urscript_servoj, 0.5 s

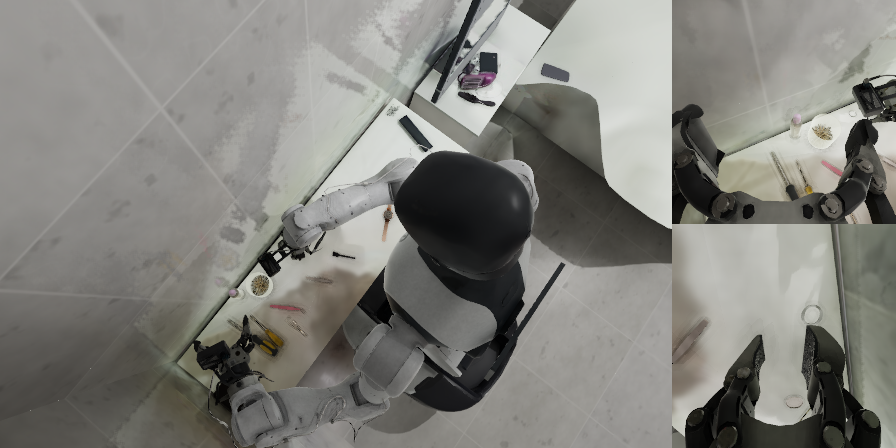R joints -29 -101 21 -64 -46 -9 82, 386 172 48, 8 26 -96, 97 -25 2, 37. L joints 93 -74 -148 -119 13 -50 -77, 356 446 282, 89 -37 -28, -39 -92 -3, 120. Camera 144 247 1383, 13 -17 -98, -78 -62 0
servoj([-0.5035, -1.7601, 0.3651, -1.1136, -0.8056, -0.1552, 1.4271]) # right
rq_move(176) # right
servoj([1.6157, -1.2830, -2.5880, -2.0731, 0.2288, -0.8784, -1.3411]) # left
rq_move(0) # left

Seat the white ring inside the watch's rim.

servoj([-0.4491, -1.7562, 0.2684, -1.0511, -0.7026, -0.1409, 1.3588]) # right
rq_move(174) # right
